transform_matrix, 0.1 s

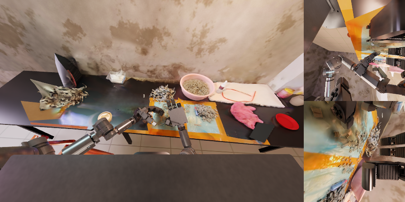R 464 -146 61, 57 0 -82, -79 24 -56, 92, tips -60 -43 148, -89 -150 147, -64 -168 144, -6 -90 64. L 376 -32 91, -58 -82 -2, 62 -42 -66, 128, tips -61 47 147, -94 191 126, -73 218 120, -11 105 33. Base. Camera 60 0 704, 61 0 -79, 0 -100 0
right matrix: -0.199 -0.794 0.575 0.464 -0.970 0.244 0.000 -0.146 -0.140 -0.557 -0.818 0.061; gripper: 0.092; thumb: -0.060 -0.043 0.148; index: -0.089 -0.150 0.147; middle: -0.064 -0.168 0.144; ring: -0.006 -0.090 0.064
left matrix: -0.530 0.620 -0.578 0.376 0.396 -0.422 -0.816 -0.032 -0.750 -0.662 -0.022 0.091; gripper: 0.128; thumb: -0.061 0.047 0.147; index: -0.094 0.191 0.126; middle: -0.073 0.218 0.120; ring: -0.011 0.105 0.033
base: 0.000 0.000 0.000

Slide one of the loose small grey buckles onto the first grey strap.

right matrix: -0.200 -0.787 0.583 0.467 -0.970 0.244 -0.003 -0.142 -0.140 -0.566 -0.812 0.057; gripper: 0.094
left matrix: -0.530 0.620 -0.579 0.374 0.397 -0.422 -0.815 -0.038 -0.750 -0.661 -0.022 0.084; thumb: -0.062 0.047 0.147; ring: -0.011 0.105 0.032
